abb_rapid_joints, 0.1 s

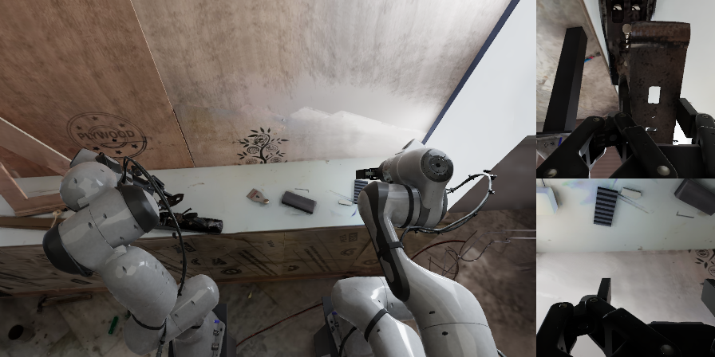R joints -4 -63 -7 -160 -2 126 -8, 351 -331 390, 49 2 -87, 2 100 3, 89. L joints 31 11 -1 -125 -31 106 147, 432 389 154, -10 -63 -77, 98 -18 2, 50. Camera -154 20 1229, 52 -2 -85, -6 -100 -2
T_ROB_R: MoveAbsJ [-3.8,-62.9,-7.4,-160.2,-1.7,126.4,-7.7], vmax, fine, tool0;
T_ROB_R: g_MoveTo 88.8;
T_ROB_L: MoveAbsJ [30.7,11.1,-0.7,-125.2,-30.8,105.9,146.5], vmax, fine, tool0;
T_ROB_L: g_MoveTo 49.7;

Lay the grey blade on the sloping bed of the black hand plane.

T_ROB_L: MoveAbsJ [31.6,16.6,-0.2,-121.1,-31.4,104.0,147.3], vmax, fine, tool0;
T_ROB_L: g_MoveTo 9.3;
